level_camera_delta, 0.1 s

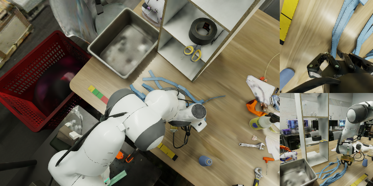R 271 1304 159, 0 100 -1, 8 1 100, 32. Camera 1320, 1 97 24, 100 -1 0

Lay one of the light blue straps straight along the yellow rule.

R502505500501499500501
